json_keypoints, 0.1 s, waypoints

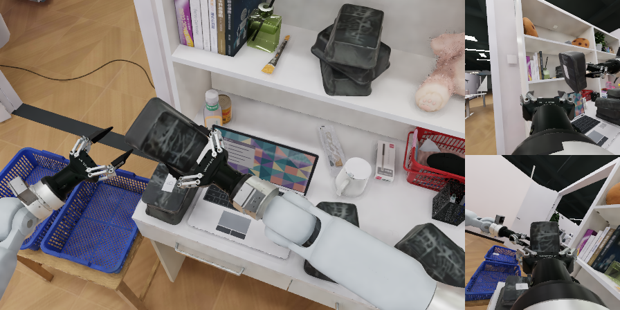R 504 189 371, 41 91 -3, 81 -35 47, 97. L 520 346 306, 84 -52 13, -52 -85 -10, 82. Camera 87 -55 1003, 55 16 -82, 27 -96 0
{"right": {"points": [454.9, 80.0, 374.5, 456.8, 209.9, 343.7, 551.8, 168.7, 398.2]}, "left": {"points": [418.6, 409.4, 290.2, 493.2, 302.9, 300.9, 545.9, 390.0, 310.8]}}

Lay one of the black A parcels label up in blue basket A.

{"right": {"points": [455.2, 80.2, 376.3, 473.4, 202.7, 354.0, 535.3, 176.4, 389.0]}, "left": {"points": [397.0, 379.8, 306.8, 471.3, 274.0, 323.7, 524.9, 360.8, 324.0]}}
